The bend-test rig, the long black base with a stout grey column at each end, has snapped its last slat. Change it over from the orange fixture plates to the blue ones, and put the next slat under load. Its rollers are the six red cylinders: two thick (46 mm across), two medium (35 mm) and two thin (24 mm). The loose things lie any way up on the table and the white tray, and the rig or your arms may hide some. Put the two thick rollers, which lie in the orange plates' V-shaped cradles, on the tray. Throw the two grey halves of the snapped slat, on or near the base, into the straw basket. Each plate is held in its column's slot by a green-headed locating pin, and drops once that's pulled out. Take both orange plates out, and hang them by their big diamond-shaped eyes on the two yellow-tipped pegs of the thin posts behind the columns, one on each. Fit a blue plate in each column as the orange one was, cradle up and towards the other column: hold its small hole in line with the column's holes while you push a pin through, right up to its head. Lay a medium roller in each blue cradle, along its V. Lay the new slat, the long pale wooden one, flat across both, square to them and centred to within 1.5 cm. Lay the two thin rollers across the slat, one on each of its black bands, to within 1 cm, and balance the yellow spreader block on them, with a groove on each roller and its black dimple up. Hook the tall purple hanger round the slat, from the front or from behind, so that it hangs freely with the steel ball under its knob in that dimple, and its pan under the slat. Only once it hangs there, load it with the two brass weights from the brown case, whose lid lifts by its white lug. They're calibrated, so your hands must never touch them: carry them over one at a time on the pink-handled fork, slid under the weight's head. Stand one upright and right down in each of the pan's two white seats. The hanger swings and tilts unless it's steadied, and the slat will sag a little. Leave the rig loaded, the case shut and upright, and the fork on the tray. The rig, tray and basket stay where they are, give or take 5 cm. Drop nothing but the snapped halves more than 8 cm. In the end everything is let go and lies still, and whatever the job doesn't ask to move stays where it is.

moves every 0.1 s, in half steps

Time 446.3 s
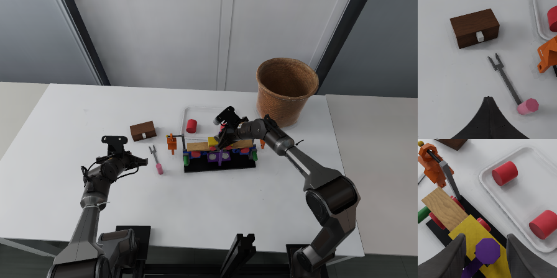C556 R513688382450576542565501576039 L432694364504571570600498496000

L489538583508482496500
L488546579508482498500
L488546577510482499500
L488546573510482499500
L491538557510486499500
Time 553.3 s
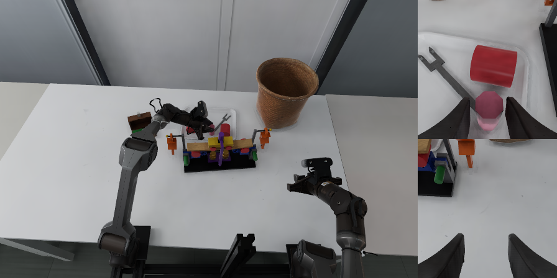C556 R581688339490575566599501513042 L508723415579560514516502401034

L462472492
L447444517502490502500
L442420541504482504500
L439420547504478504500
L434428544504476502500
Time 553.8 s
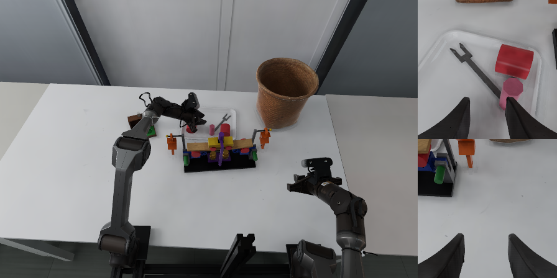C556 R581688339490575566599501513042 L497713421577560523526503404034

L434442538504476502500
L425454528504476502465
L419462516502476500465
L414468511502478500481
L410474505502478500500
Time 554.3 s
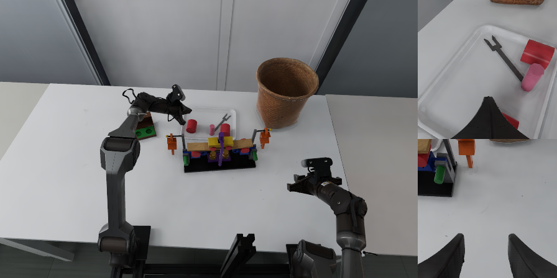C556 R581688339490575566599501513042 L482706425572560535542503409000

L410476503502480500500
L414478499504482500500
L414480497504484500500
L412482495502484500500
L414484495502484500500
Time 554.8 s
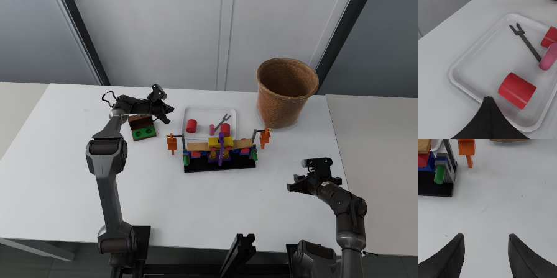C556 R581688339490575566599501513042 L463703424566560544554503416000

L414486495502484500500
L413488493502486500500
L413490493500486500500
L413494491500488500500
L415496489498488500500
